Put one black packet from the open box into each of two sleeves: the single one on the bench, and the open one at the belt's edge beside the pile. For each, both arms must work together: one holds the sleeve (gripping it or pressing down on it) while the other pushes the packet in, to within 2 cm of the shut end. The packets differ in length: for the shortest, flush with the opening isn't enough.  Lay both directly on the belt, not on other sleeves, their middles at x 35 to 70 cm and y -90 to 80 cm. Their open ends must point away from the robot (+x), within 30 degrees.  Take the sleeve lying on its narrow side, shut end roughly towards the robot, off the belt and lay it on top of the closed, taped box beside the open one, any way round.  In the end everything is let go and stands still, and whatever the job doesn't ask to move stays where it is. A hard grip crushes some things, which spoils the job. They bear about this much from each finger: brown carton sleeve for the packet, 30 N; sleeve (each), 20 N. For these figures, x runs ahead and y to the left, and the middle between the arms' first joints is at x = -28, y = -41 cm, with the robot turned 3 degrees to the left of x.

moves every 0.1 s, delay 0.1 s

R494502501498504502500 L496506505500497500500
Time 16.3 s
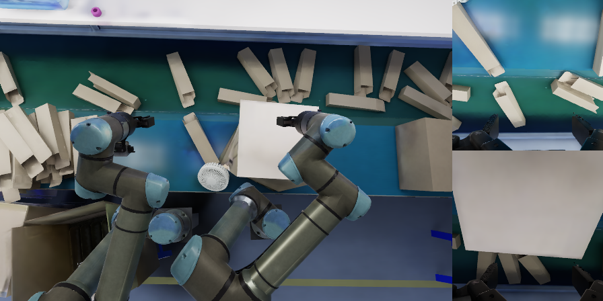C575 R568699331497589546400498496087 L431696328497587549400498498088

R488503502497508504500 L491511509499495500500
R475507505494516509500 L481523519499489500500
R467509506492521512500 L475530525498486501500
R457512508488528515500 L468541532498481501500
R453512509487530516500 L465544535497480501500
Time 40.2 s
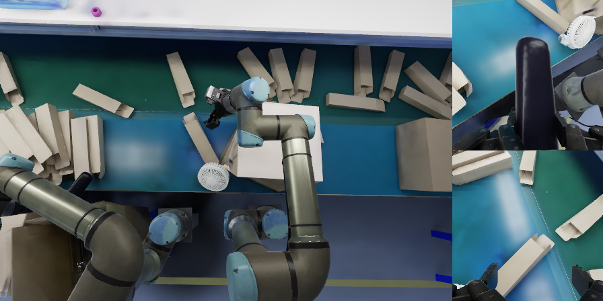C575 R489721344452586516531499595087 L366733268553584506567462436048

R463527505 L519507569502535498490
R453535506499503499500 L520512569501533499490
R450537507499503499500 L520515568501531499490
R447539508499503499500 L521520566501529499490
R447539508499503499500 L521523566502527498490
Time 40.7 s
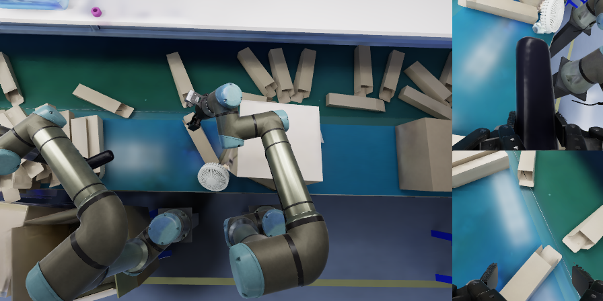C575 R469735347455587517535500594087 L374738299552583480526462411048

R447539508499503499500 L522527565502524498490
R447538507499503498500 L522530563501522499490
R447538508499503498500 L522533561501520499490
R447538508499503499500 L522535561501519499490
R452535508499503499500 L522536561501518499490
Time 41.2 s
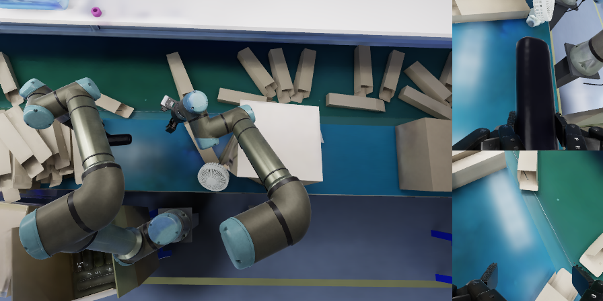C575 R444753350457589518539500592087 L384752327544583464492464407048

R457531506499503499500 L523536560501518499490
R467524505 L523536560501518499490
R474520504 L523536560501518499490
R483513503 L520531554501516499490
R488509502500501500500 L518527546501514499490
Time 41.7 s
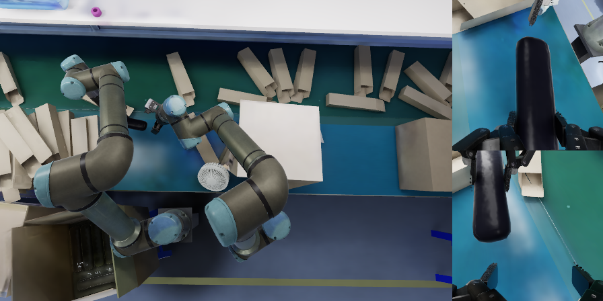C575 R429763352458589518541501591087 L394768354533583455466466412048

R495504501 L513520534501510500490
R498502500 L511516527500508500490
L506510517500505500490
L504507512500504499490
L502503505
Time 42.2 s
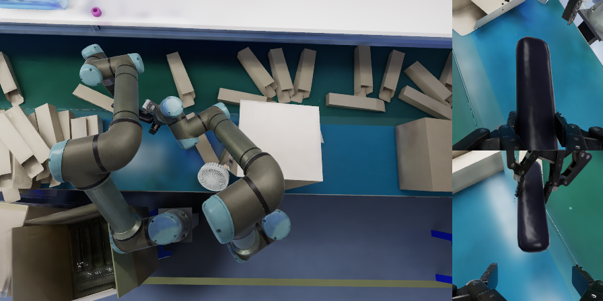C575 R428764352459589519542501591087 L398775366528583451456466417048

L501502503
hold
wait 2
R495504503500500500491
R489508506500500500491
R482512510500500500492
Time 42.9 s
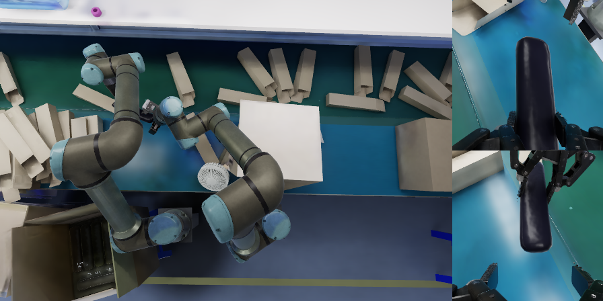C575 R426766353459589519542501591078 L398775366528583451455467417048

R480513511
R479513512
R479512511
R481509510
R484506508
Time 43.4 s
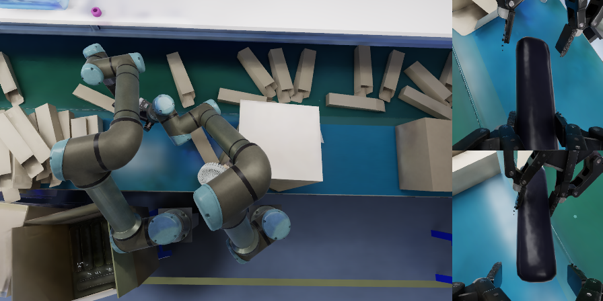C575 R417772357459589519542501591078 L398775366528583451455467417048

R489503506
R493502503
R497501501500500500460
R499500500500500500460
R500499500500500500460
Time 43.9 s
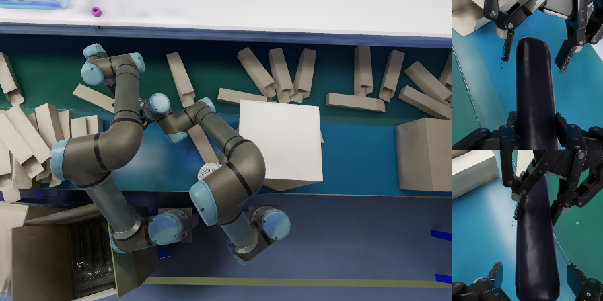C575 R414772359459589519542501591061 L398775366528583451455467417048

R500499500500500500471
R500499500500500500485
R500499500500500500485
R500499500500500500485 L500499500500499500540
L500499500500499500540
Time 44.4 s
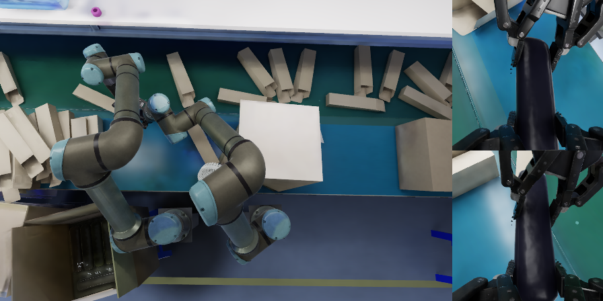C575 R414773359459589519542500591047 L398775366528583451455466417048

L499494503500500500540
L496490506500500500531
L489481513501500500519
L483476518502500500507
L465480523506500500500
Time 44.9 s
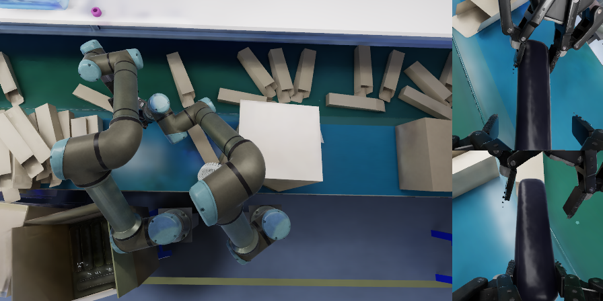C575 R414773359459589519542501591047 L395770370529583452455468417088

L453489525509500500500
R502501499500500499490 L442501524513499500500
R504503497499500498490 L442506523514499500500
R508506495498500497490 L441510521514499500500
R510508494498500496490 L442510522513499499500
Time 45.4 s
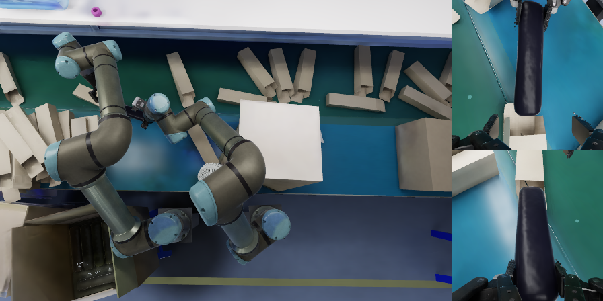C575 R415773358461590518542501591047 L372769381529591469456484412088

R510508494498500496490 L442510522513499499500
R508506496499500496490 L441510521514499499500
R504504497 L441510521514499500500
R502502499 L441510521514499500500
L450516519512499500500
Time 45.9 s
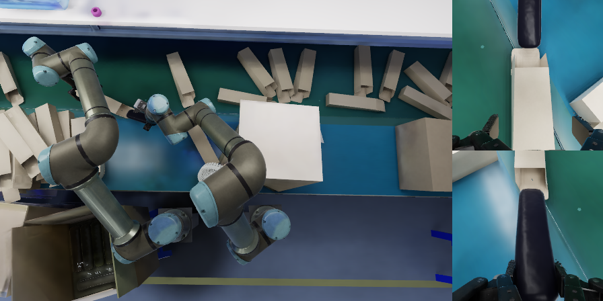C575 R418775357465592516543500591047 L345774391530595489457503410088

L459523516510500499500
L480528509506500500500
L493527504503500500500
L503520499
L502511501
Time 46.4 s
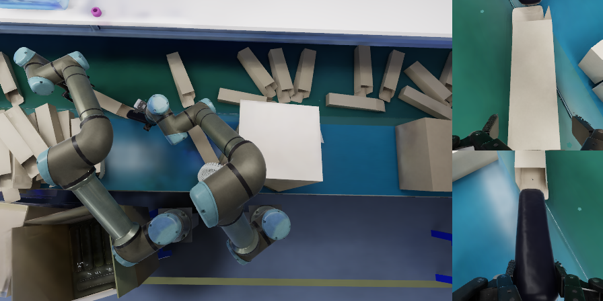C575 R418776357465592516542500591047 L336785395530595499457512410088

L502506500
L501503500
hold
hold
hold
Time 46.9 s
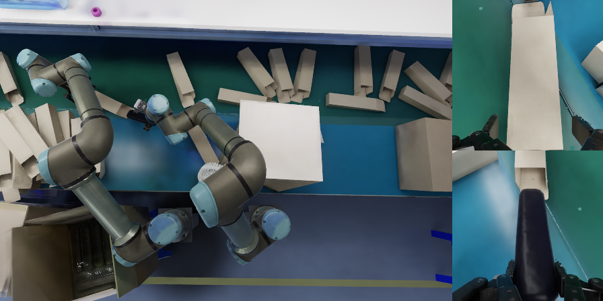C575 R418776357465592516542500591047 L336786395530595499457512410088

R500501500500500502490
R500502500501500503490
R500503500502500505490
R500503500503500505490
R501505500503500507490
R501506500504499508490
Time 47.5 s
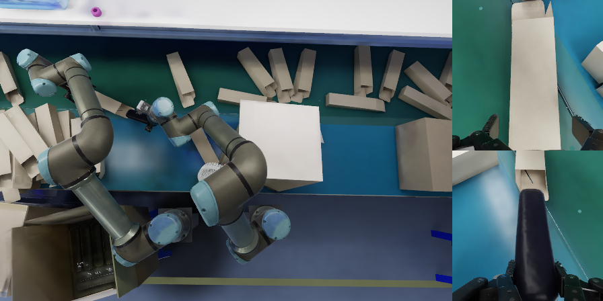C575 R419777357459589519542500591047 L336786395530595499457512410088

R501506501504499509490
R500507501504500509490
R500508500503500507490
R500507500502500506490
R501505500502500504490
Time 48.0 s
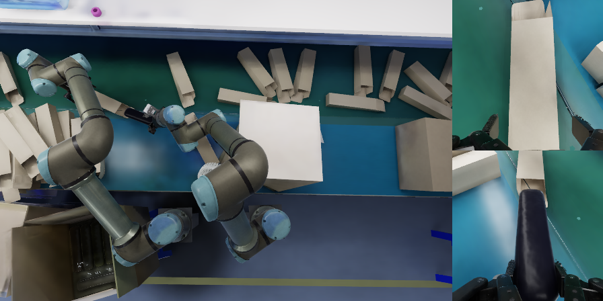C575 R419779357447582524542500591047 L336786395530595499457512410088

R501504500501500503490
R500503499
R500502500
R500502500
R500502500
